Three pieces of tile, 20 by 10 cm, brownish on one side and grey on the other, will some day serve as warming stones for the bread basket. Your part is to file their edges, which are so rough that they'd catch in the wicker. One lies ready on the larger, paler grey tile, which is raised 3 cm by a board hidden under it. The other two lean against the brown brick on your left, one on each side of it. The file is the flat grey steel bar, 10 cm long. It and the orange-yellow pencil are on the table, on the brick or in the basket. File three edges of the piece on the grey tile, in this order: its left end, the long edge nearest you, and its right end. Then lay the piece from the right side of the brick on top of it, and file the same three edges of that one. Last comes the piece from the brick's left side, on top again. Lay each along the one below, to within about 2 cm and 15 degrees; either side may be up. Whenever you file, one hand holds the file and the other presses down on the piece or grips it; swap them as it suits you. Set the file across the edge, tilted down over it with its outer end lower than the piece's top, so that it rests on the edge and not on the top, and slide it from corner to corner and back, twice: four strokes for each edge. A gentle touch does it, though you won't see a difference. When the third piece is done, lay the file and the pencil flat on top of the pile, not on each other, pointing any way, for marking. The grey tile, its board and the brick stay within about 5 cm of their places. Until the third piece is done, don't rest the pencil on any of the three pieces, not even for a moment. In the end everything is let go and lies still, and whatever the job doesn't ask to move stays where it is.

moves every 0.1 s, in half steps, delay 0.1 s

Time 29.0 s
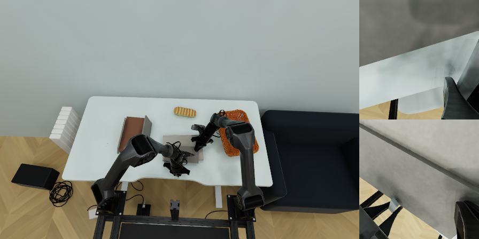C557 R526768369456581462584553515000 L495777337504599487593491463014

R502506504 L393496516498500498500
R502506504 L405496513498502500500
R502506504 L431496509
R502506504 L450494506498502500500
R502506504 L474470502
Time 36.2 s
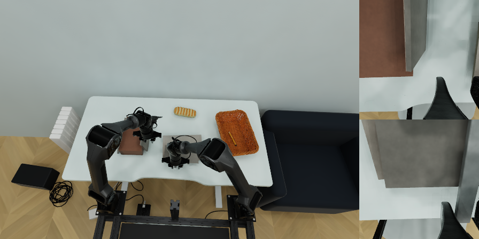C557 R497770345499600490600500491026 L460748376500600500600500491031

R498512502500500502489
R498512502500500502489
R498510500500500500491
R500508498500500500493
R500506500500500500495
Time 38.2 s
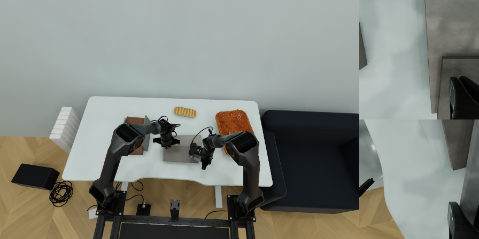C557 R541768350504600491531508595013 L484766374500600500600500490001

R524506502504464504500 L506524504
R509514507504484504500 L506514504
R501508510504496502500 L506508504
R500504506 L504508504
R500496504 L504508504
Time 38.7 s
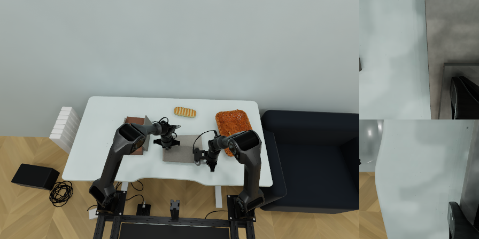C557 R546770350503600493509507599013 L484769374500600500600500491000

R500494502 L504508502
R500494502 L504506502
R500494502 L502506502
R500494502 L502506500
R500494502 L502504500
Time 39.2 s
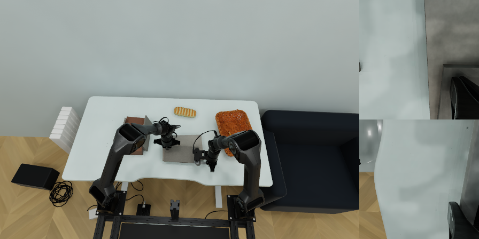C557 R546771350503600493509507599014 L484769375500600500600500492000

R500494502 L502504500
R500496504 L502504500
R500496504 L502504500
L502504500
hold
hold
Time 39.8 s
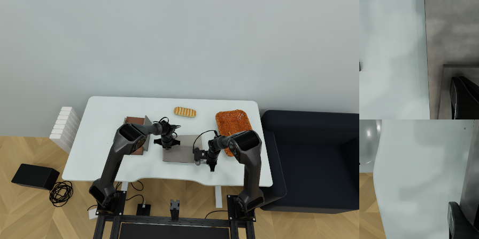C557 R546770350503600494509506599014 L484770375499600500600501492000

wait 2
R502516500
R502532502
R503530512
R504520522500498498500
R504510546
R505510564500502496500 L502504500
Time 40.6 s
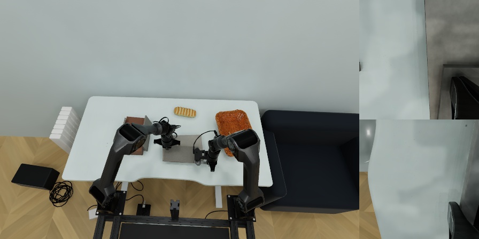C557 R546773352503600493508506599014 L484770375499600500600501492000

R508506580
R510504581498498494500
R512504575498498494500
R511506569497498492500
R510506549495498492500
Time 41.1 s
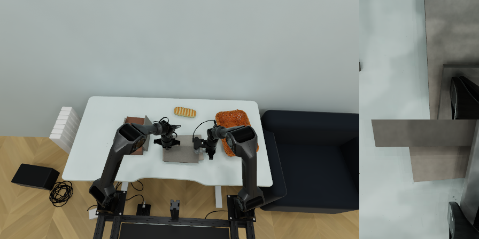C557 R547773370504600496510504599014 L484770375499600500600501492000

R507504534495498492500
R502504506496498494500
R497504484498496494500
R495506456498496494500
R493508432498496496500
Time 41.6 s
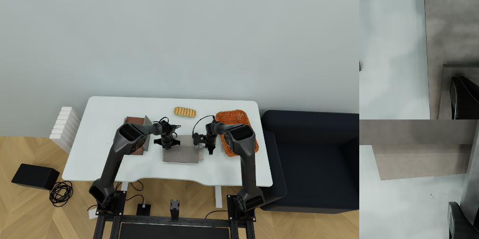C557 R548772374508600495510504599014 L484770375499600500600501492000

R491508414498496496500
R491508408498496496500
R489506413498496494500
R490506419500496494500
R491506438
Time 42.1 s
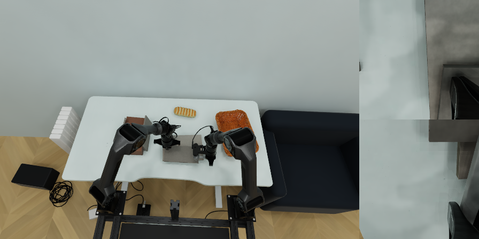C557 R547773357511599494509505599014 L484770375499600500600501492000

R494506454500498496500
R499506486500498496500
R503506508498498494500
R505504536
R506504558498498494500
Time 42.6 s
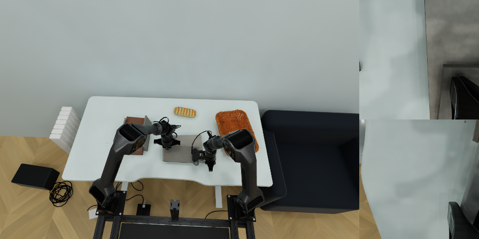C557 R546773353513599494510505599014 L484770375499600500600501492000

R508504576
R512504583498496494500
R514504579497496492500
R514504573495496492500
R510504551495496492500
